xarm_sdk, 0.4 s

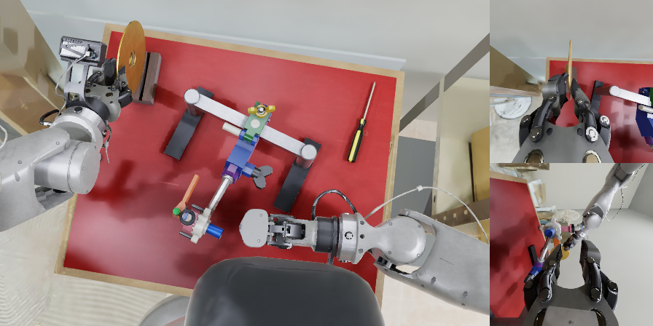R 247 35 214, -6 100 -1, 0 1 100, 35. L 492 290 165, 79 -11 -61, -5 -99 11, 4. Camera 179 26 1255, 16 2 -99, 13 -99 0
right.set_servo_cartesian([246.7, 34.7, 213.7, 90.6, -0.2, -176.8])
right.set_gripper_position(247)
left.set_servo_cartesian([491.8, 290.5, 165.4, 170.1, -51.9, 4.9])
left.set_gripper_position(25)

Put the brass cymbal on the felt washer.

right.set_servo_cartesian([246.8, 34.7, 213.7, 90.6, -0.2, -176.8])
right.set_gripper_position(256)
left.set_servo_cartesian([455.8, 277.7, 183.1, 185.0, -63.3, -18.1])
left.set_gripper_position(0)
